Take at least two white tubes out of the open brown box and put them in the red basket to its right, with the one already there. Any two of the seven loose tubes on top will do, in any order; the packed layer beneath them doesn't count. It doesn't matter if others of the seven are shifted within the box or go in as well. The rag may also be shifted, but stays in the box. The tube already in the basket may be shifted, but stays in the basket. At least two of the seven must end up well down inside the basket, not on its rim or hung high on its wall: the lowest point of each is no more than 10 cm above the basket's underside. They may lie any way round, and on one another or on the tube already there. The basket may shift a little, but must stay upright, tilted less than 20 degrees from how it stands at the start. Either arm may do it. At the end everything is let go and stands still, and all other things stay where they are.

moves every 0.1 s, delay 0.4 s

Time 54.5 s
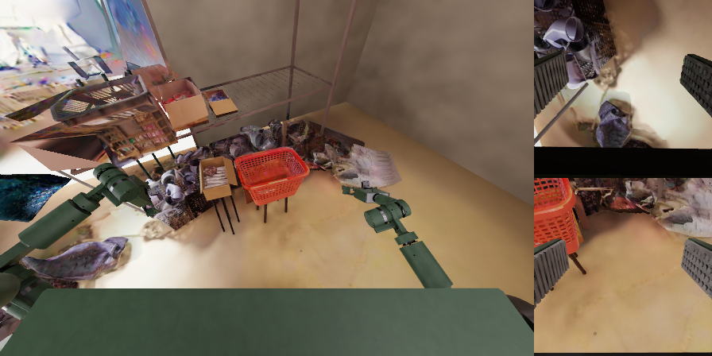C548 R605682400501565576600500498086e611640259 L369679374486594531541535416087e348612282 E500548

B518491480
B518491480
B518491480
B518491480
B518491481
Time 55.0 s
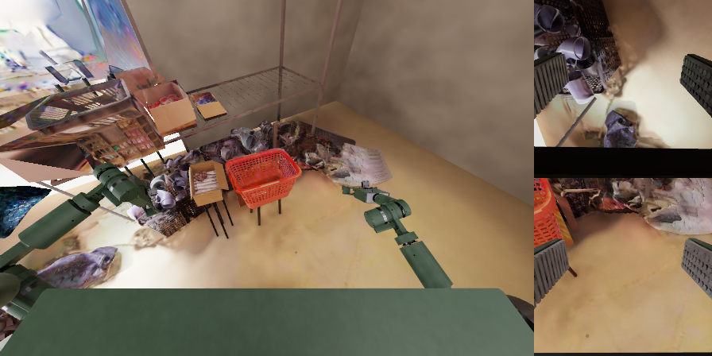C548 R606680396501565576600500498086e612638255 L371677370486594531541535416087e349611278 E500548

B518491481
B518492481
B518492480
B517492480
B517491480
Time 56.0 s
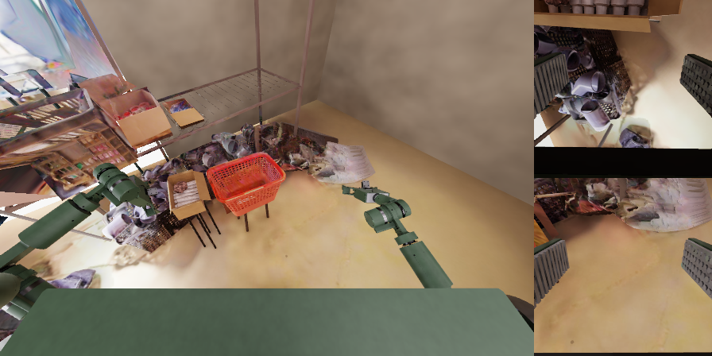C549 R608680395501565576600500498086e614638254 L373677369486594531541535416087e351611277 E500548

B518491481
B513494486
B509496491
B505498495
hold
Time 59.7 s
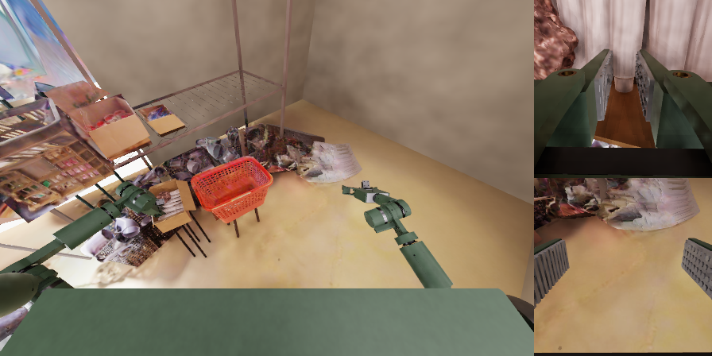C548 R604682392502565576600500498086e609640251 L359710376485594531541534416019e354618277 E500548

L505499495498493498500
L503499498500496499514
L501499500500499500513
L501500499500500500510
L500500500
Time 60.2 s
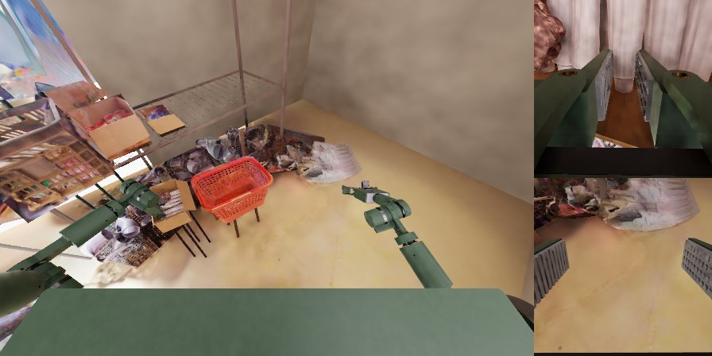C548 R604682392502565576600500498086e609640251 L360710373483595525553530421018e357619278 E500548

hold
hold
hold
hold
L499504501495500496500
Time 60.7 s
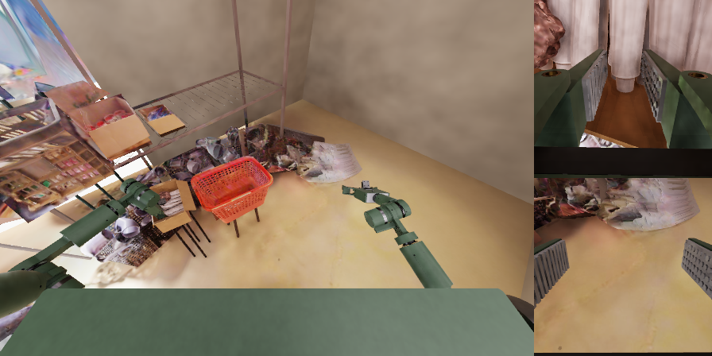C548 R604682392502565576600500498086e609640251 L361709373483595525555530422029e358618279 E500548

L498507502490500493500
L499505504490500492500
L500504504490500492500
L500502503494499496495
L501498504499499499495
L500500501500500500495
L500500500501500500489
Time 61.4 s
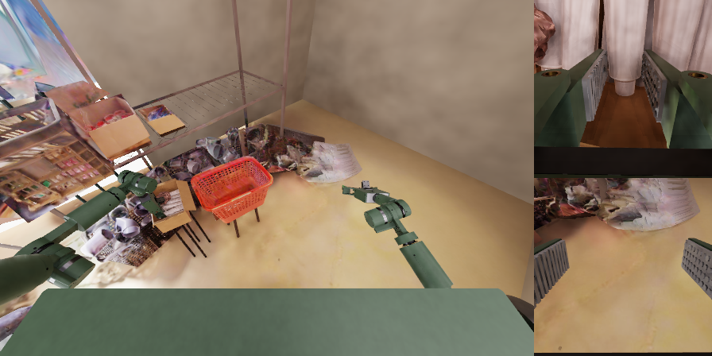C548 R604682392502565576600500498086e609640251 L360713372493599511557513419029e361613288 E500548

L500500500501500500495
L499500500500500500489
L499500500500500500495
L500500500500500500495
L500500500500500500495
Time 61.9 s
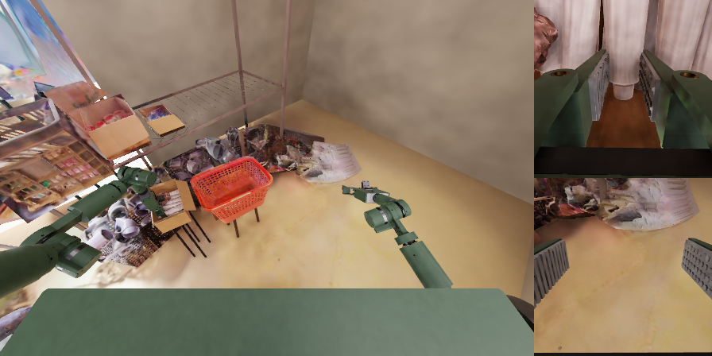C548 R604682392502565576600500498086e609640251 L360713373495600508558510419023e364609293 E500548

L500500500500500500505
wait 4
L499492500
L499483500
L499473500503501499500
L499465501506501498500
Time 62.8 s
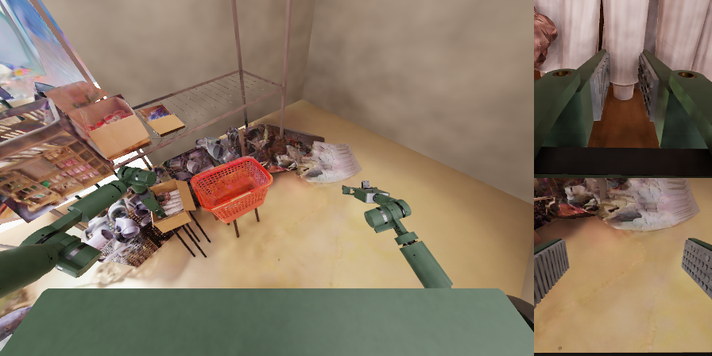C548 R604682392502565576600500498086e609640251 L360713373495600508558510419022e363609292 E500548

L499454500509501497500
L500445500511502497500
L515462507511500500500
L529480513510499503500
L529491511507499504500
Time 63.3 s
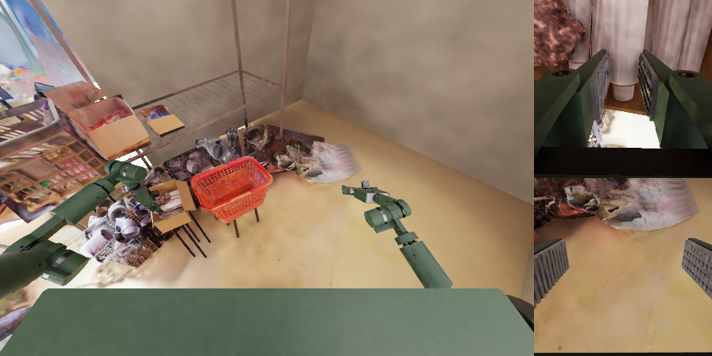C548 R604682392502565576600500498086e609640251 L360698374497599515557514419023e357610287 E500548

L522497509505499503500
L512500505
L504500501
L500500500
hold
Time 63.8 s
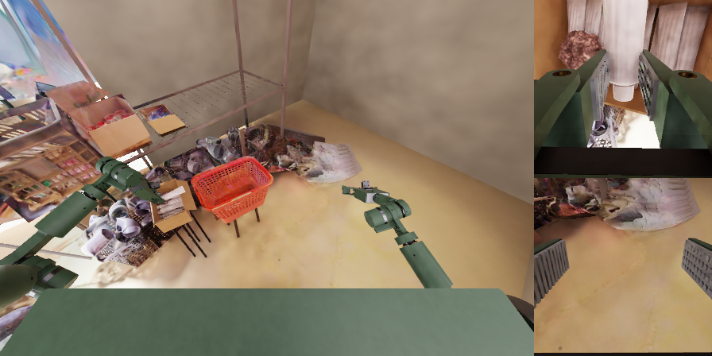C548 R604682392502565576600500498086e609640251 L370684378494595531557529423022e353614280 E500548

hold
B505500494
B510500489
B515500485
B518499482
B520499481
B520499480
B520500480
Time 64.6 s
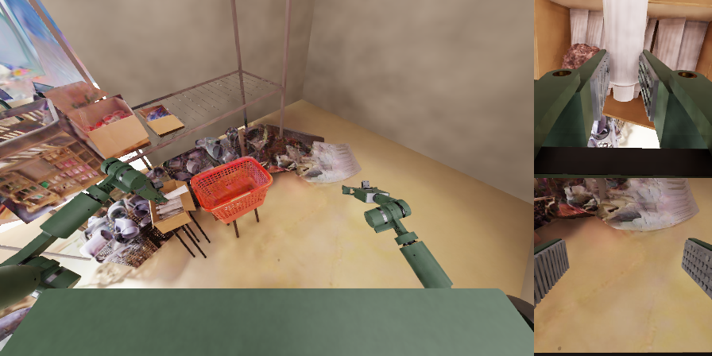C548 R605682392502565576600500497086e609640251 L372684380494594533556530423022e355615282 E500548

B520500480
B519500480
B519500480
B519499480
B520499480
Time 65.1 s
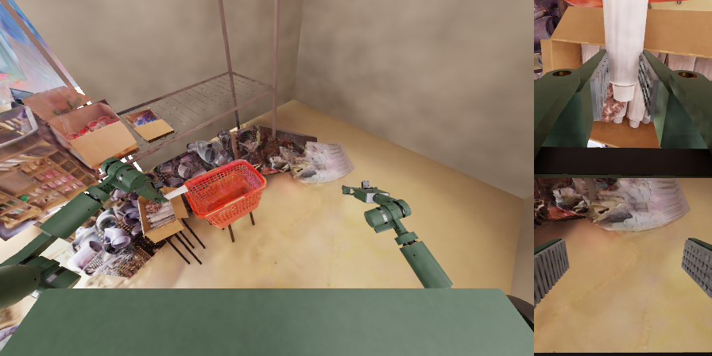C549 R600682397501565576600500499086e607640256 L368684381494594533558530424022e351616283 E500548

B520499480
B520500480
B520500480
B519500480
B519500481
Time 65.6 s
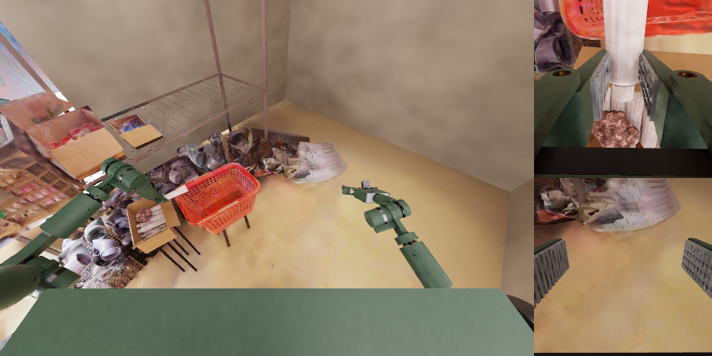C548 R608680398502565576600500498086e613638257 L375682384494594533557530423022e358614286 E500548

B519500480
B520500480
B520500480
B520500480
B520499480
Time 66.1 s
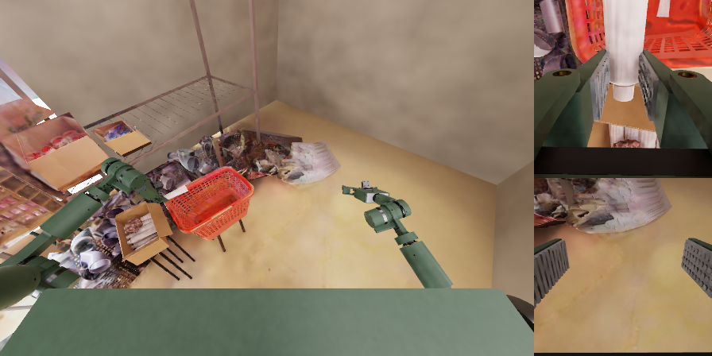C548 R607680396501565576600500499086e613638256 L374682381494594533558530424022e358613282 E500548

B520499480
B520499480
B520500480
B515500486
B509500491
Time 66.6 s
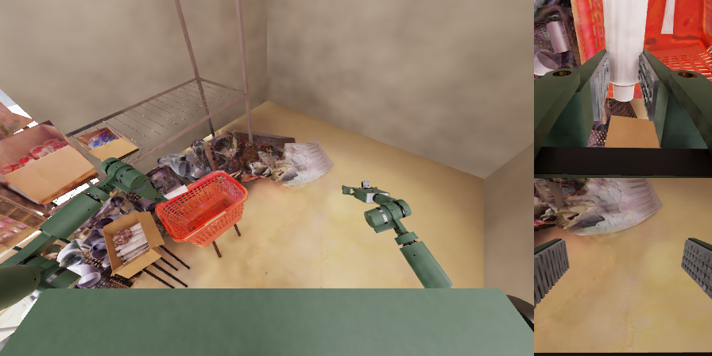C549 R607683395501565576600500499086e614641255 L375685380494594533558530424022e359616281 E500548

B505500495
hold
hold
hold
hold
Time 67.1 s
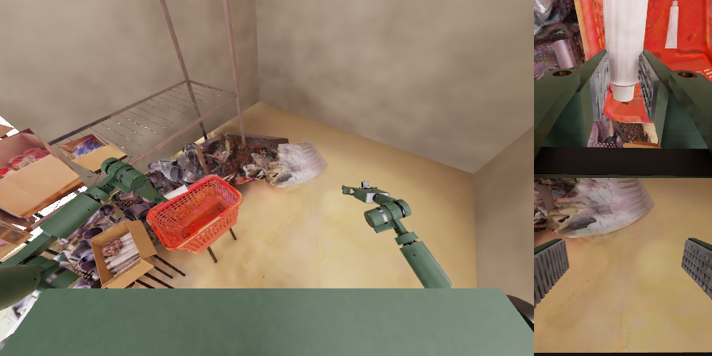C549 R609683394502565576600500497086e614641254 L377685382494594533557530423022e359617283 E500548

R500507500e500507500 L500507500e501507501
R500514500e500514500 L500514500e501514501
R500518500e500518500 L501518500e500517501
R500518500e500518500 L500518500e500517501
R500518500e500518500 L500518500e501518501
R500518500e500518500 L500517500e501518501
R500518500e500518500 L500517500e500517501
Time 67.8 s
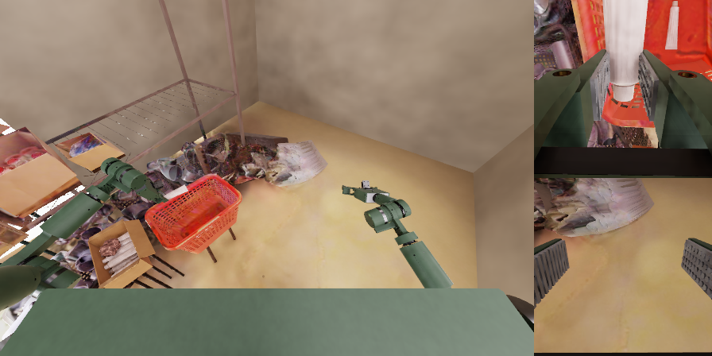C549 R606680395501565576600500499086e613638255 L374682380494594533558530424022e358613281 E500548

R500518500e500518500 L500518500e500517501
R500517500e500518500 L500518500e501517501
R500517500e500518500 L500518500e501517501
R500518500e500518500 L500518500e501517501
R500518500e500518500 L500517500e501517501
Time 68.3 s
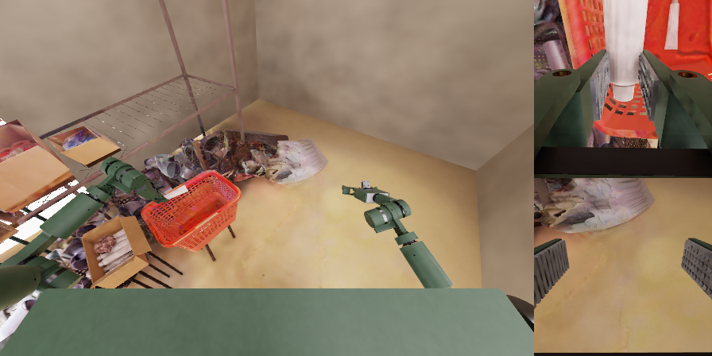C548 R605685395500565576600500499086e612643255 L373686379494594533558530424022e357618280 E500548

R500518500e500518500 L500517500e501517501
R500518500e500518500 L500518500e500517501
R500518500e500518500 L501518500e500517501
R500517500e500518500 L500518500e501517502
R500517500e500518500 L500517500e501517501
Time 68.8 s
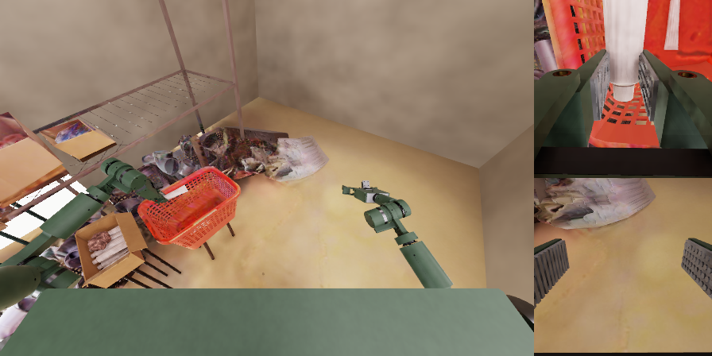C550 R605684392501565576600500498086e610642251 L372686377494594533557530424022e355617278 E500548

R500518500e500518500 L500517500e501517502
R500518500e500518500 L500518500e501517502
R500518500e500518500 L500518500e501517502
R500518500e500518500 L500518500e501517502
R500511500e500512500 L500512501e501511502
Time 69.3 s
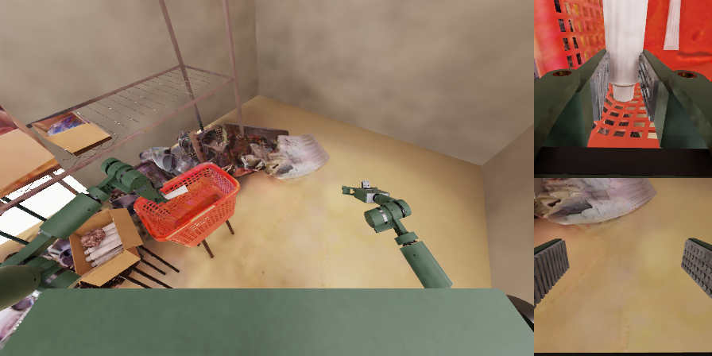C548 R606681395500565576600500499086e613639254 L374683378494594533558530424022e358615279 E500548

R500505500e500506500 L500505501e501505502
R500503500e501504500 L500502500e500503501
R500503500e501505500 L500503500e500503501
R500503500e500506501 L500503500e499504502
R500503500e500505500 L500503500e500503502
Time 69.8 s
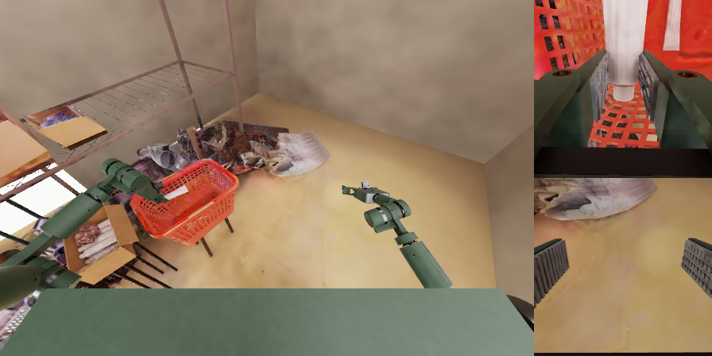C548 R604679396501565576600500499086e611637255 L372681380494594533558530424022e355612281 E500548

R500503500e500504500 L500502500e500503501
R500503500e501504501 L500503500e500503502
R500502500e501505501 L501503500e499504502
R500502500e500506501 L500502500e499504502
R500503500e500505500 L500503500e500504502
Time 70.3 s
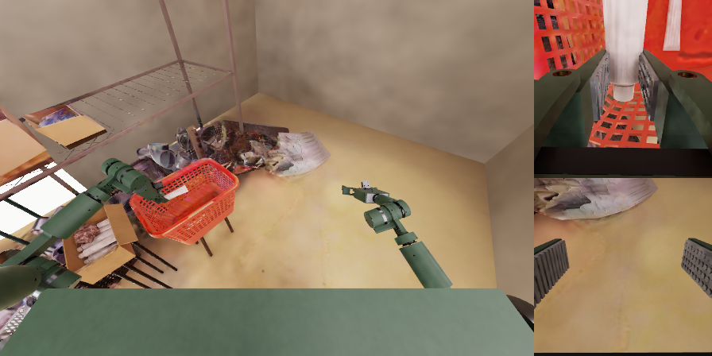C548 R604679396501565576600500499086e610637255 L372681380494594533558530424022e355612281 E500548

R500503500e500503500 L500503500e500503501
R500503500e500504500 L500503500e500503502
Re501504501 Le500502502
Re501504501 Le499502502
Re501504501 Le499502502
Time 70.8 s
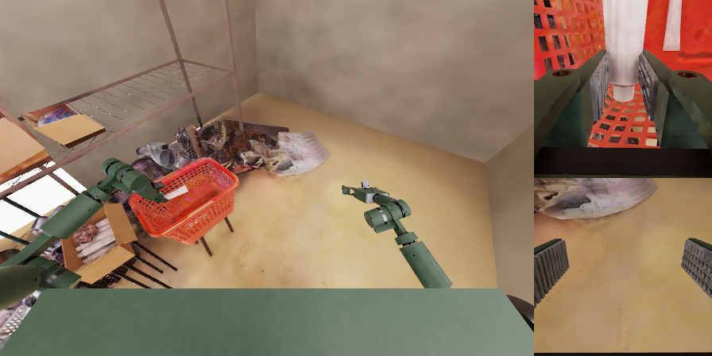C548 R609681392500565576600500499086e616639251 L377684375494594533558530424022e361615276 E500548

Re501504501 Le499502502
Re500504501 Le499502502
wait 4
L500509501
L500518501500498501500
L500531501500497501500
L500541502501497501500
L499551501501495501500
L500557502501495501500
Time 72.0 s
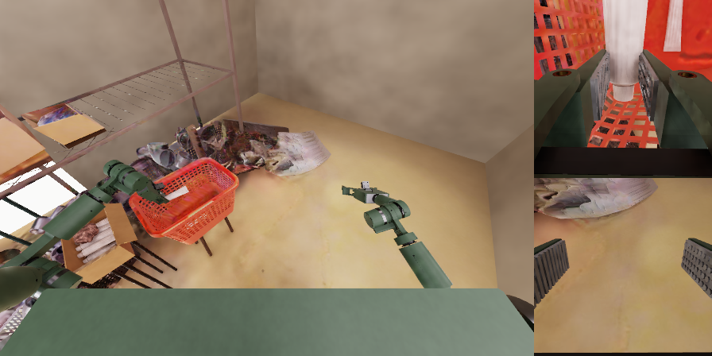C548 R609682392500565576600500499086e616639251 L377686375493594533558530425022e363616275 E500548

L500558502501495502500
L500558501501495502500
L500552501501496501500
L500546502501496501500
L500536501500497500500
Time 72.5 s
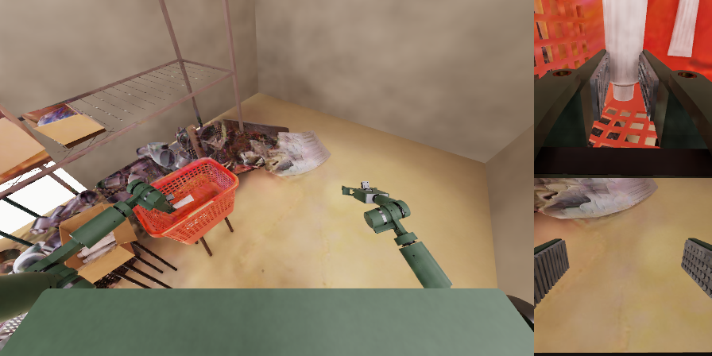C548 R609682392500565576600500499086e616639251 L376711377488593534563534430022e370622275 E500548

L501527500
L500521501
L501518501
L501510500501499501514
L500503500501499501510
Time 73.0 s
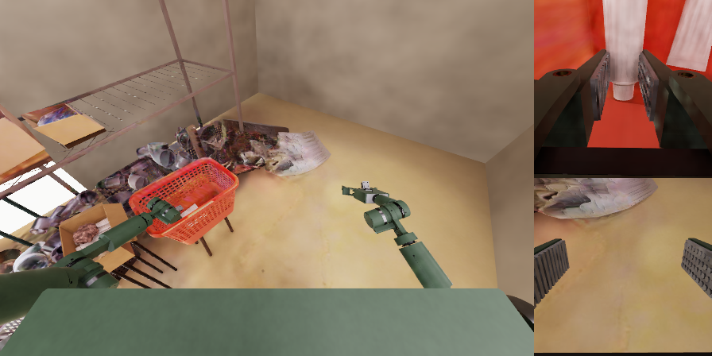C548 R609682392500565576600500499086e616639251 L376736378484593535567536435022e382624279 E500548

L500501500500500500507
hold
hold
hold
hold
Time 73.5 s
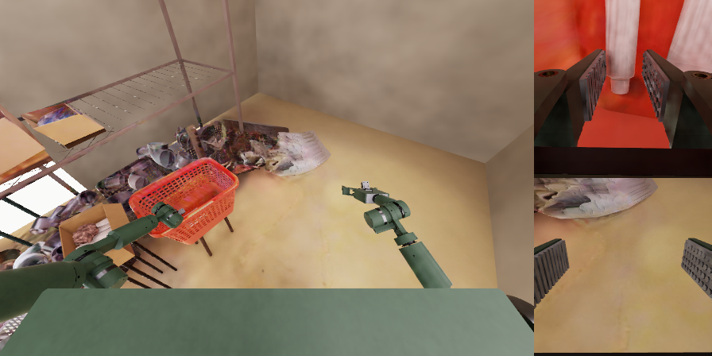C548 R609682392500565576600500499086e616639251 L376742378483592535567537436031e387623282 E500548

L501490499
L502480497499500500500
L502465495498500500500
L503451495
L504443495498499500500
L504439493
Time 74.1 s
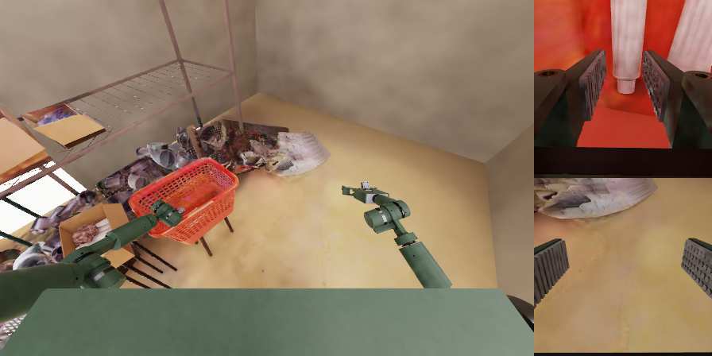C548 R609682392500565576600500499086e616639251 L377739378483592535567536435031e384623281 E500548

L504436495498500500500
L504437494
L505435496499500500500
L504435495498499500500
L504435495498499500500
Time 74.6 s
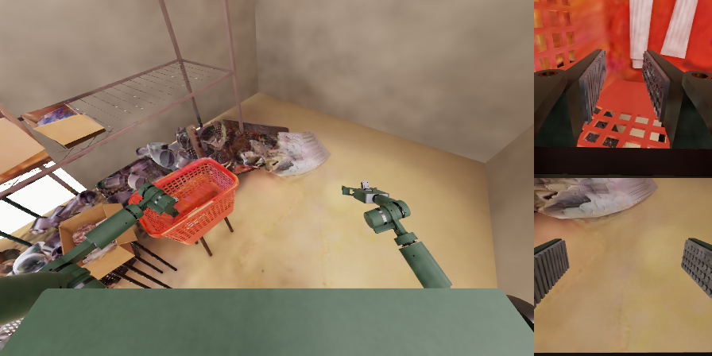C548 R606681395502565576600500498086e611638254 L375709381483594531567534434031e369622283 E500548

L504435495498499501500
L498438487498499501500
L492440480498500500500
L481453468
L473464459e481502484
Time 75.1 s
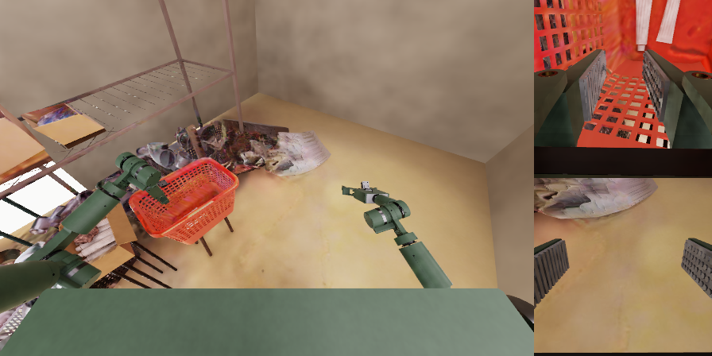C548 R606681395502565576600500498086e611638254 L377674377482595526568531433031e365615288 E500548

L466480452499501501500e478509473
L464491450
L462497449
L461500448499501501500
L460501447
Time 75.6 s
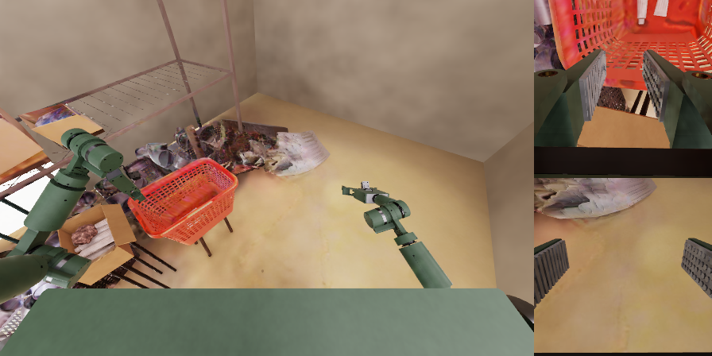C548 R606683391501565576600500499086e612640250 L368651353481596523568529433031e359613280 E500548

L460501448
L462505449499501501500
L463509449
L474524463
L485538478
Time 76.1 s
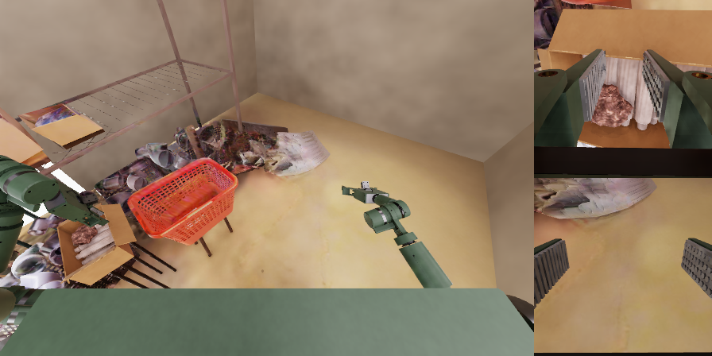C548 R606683391501565576600500499086e612640250 L347649326481596522567529432031e347618257 E500548

L493535488
L498528495
L500515498
L501504498
hold
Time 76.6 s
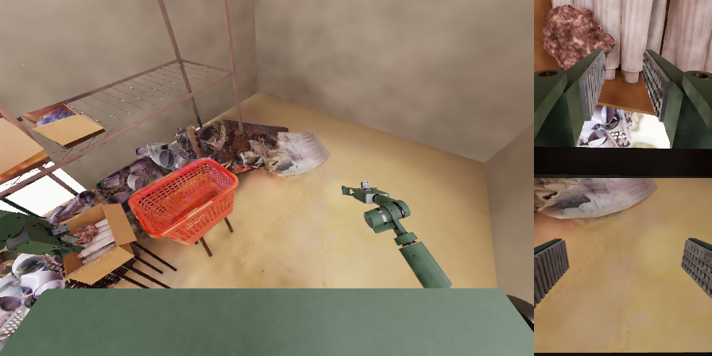C548 R606681395501565576600500498086e611638254 L332658314480595522565530430031e347622239 E500548

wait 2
L496510501
L491520501501501500500
L493518500
L497513500
L499508501
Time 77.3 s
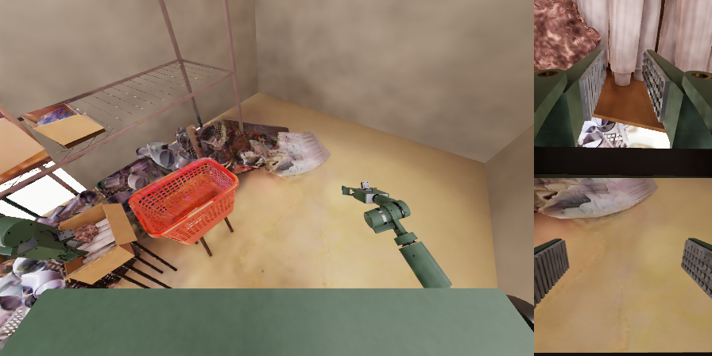C548 R606681395502565576600500498086e611638254 L332664314480596522565530430031e349624234 E500548

L500505500
L502502497500498500500
L505500495500496500500
L503500498496498497500
L500501501493500493500
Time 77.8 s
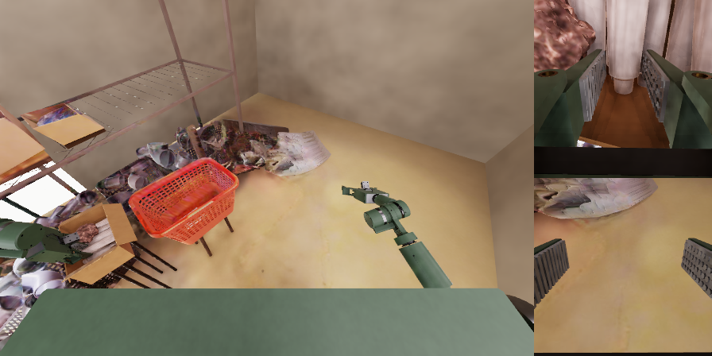C548 R606681395501565576600500498086e611638254 L329671314480595523565530430031e351625231 E500548

L499502502492500492500
L499503502491500491500
L500503501495500494495
L500503501499500499495
L501503499500500500489
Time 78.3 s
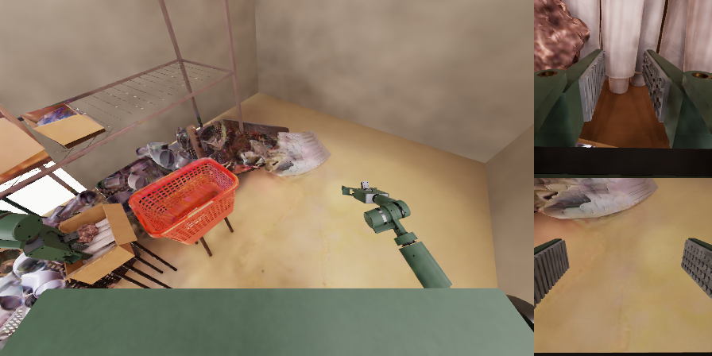C548 R606681395502565576600500498086e611638254 L330671313485598515569521430032e349624236 E500548

L500500500500500500489
L500500500500500500489
L500500500500500500489
L500501500500500500489
L500501500500500500495
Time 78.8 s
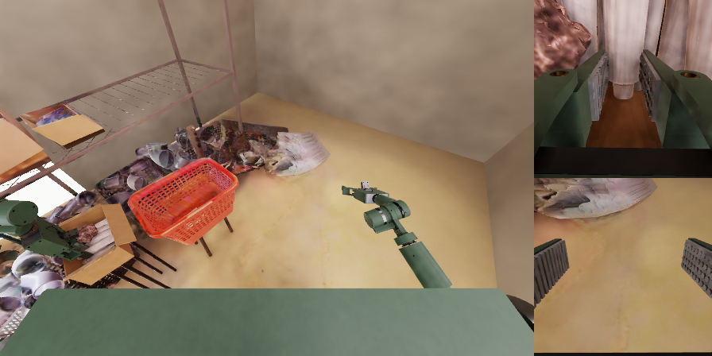C548 R606681395502565576600500498086e611638254 L330672314492599509570512429024e347622242 E500548

L500491500500500500495
L500482500500500500495
L500470502503500499505
L500461502506500498500
L500449503508501498500
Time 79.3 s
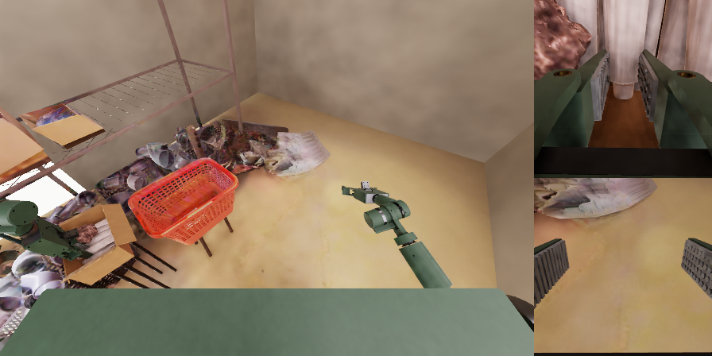C548 R606681395502565576600500498086e611638254 L330671313492599509570512429022e347622242 E500548

L501440504509501497500
L515456522508501498500
L530476540506500500500
L537492547504500501500
L539502549
